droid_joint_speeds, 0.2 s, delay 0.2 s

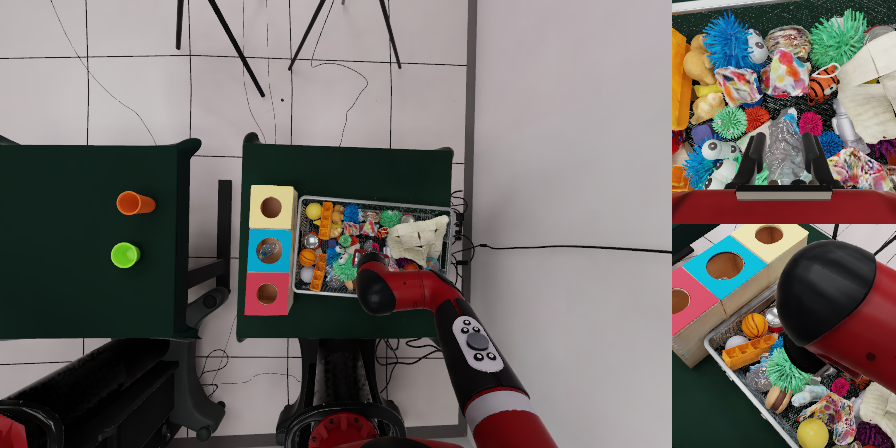R joints -33 -42 11 110 -32 8 117, 576 -91 140, 29 -6 -95, -22 -98 0, 28. Camera 656 29 1036, 0 -2 -100, -2 -100 2

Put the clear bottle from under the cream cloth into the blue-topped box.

[0.07, -0.04, 0.04, -0.03, -0.06, 0.09, 0.17, 0.52]
